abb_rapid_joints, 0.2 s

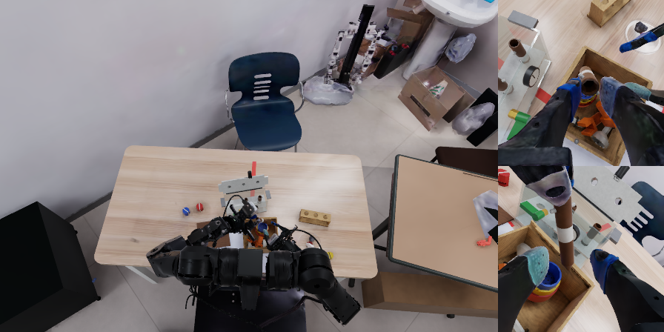R joints -23 34 -28 96 -12 -6 20, 226 -53 158, 76 61 -21, 63 -63 45, 36. L joints -16 -42 54 114 -40 0 34, 248 -5 183, 42 -67 -61, -81 -58 7, 16. Camera -176 15 1324, 50 2 -86, 4 -100 1
T_ROB_R: MoveAbsJ [-23.3,34.4,-28.4,95.8,-12.4,-6.4,19.7], vmax, fine, tool0;
T_ROB_R: g_MoveTo 36.1;
T_ROB_L: MoveAbsJ [-16.4,-42.3,54.0,113.5,-40.1,0.1,33.5], vmax, fine, tool0;
T_ROB_L: g_MoveTo 16.2;

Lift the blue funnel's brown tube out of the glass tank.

T_ROB_R: MoveAbsJ [-19.5,31.6,-30.1,92.4,-13.3,-5.9,19.4], vmax, fine, tool0;
T_ROB_R: g_MoveTo 36.0;
T_ROB_L: MoveAbsJ [-15.1,-41.3,53.3,114.7,-41.0,4.5,35.0], vmax, fine, tool0;
T_ROB_L: g_MoveTo 1.9;
